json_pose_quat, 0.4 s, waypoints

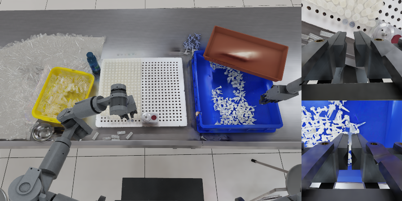R 511 -505 171, 17 9 -98, -2 -100 -9, 4. L 429 183 164, 7 -1 -100, 38 -92 4, 10. Camera 7 45 1271, 42 2 -91, 1 -100 -2
{"right": {"position": [0.511, -0.505, 0.171], "rotation": [0.046, -0.995, 0.016, -0.087], "gripper": 0.004}, "left": {"position": [0.429, 0.183, 0.164], "rotation": [0.012, 0.980, 0.194, 0.032], "gripper": 0.010}}

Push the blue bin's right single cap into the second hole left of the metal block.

{"right": {"position": [0.484, -0.400, 0.165], "rotation": [0.204, -0.961, -0.109, -0.155], "gripper": 0.000}, "left": {"position": [0.415, 0.155, 0.212], "rotation": [0.004, 0.920, 0.393, 0.008], "gripper": 0.019}}
